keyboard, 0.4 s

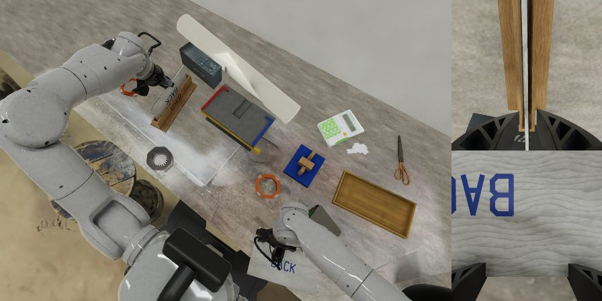R 170 939 -2, -5 98 -20, -96 1 28, 63. L -230 789 554, 16 94 30, -89 0 46, 24. Camera 954, 0 94 34, 100 0 0

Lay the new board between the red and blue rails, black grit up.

R> a6 s21 q7 x1 L> x1
